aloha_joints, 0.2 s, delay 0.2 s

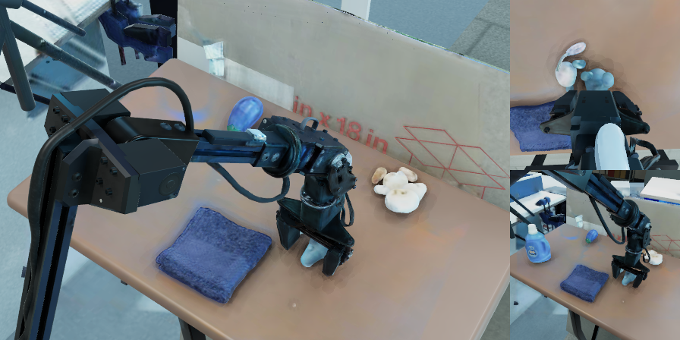R joints -16 22 11 1 57 -13, 328 -96 21, -3 0 -100, -7 -100 0, 50. Camera -102 -314 655, 57 39 -72, 57 -82 0
[-0.279, 0.389, 0.190, 0.024, 1.000, -0.235, 0.98]

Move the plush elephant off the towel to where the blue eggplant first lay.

[-0.285, 0.232, 0.130, 0.019, 1.185, -0.230, 1.00]
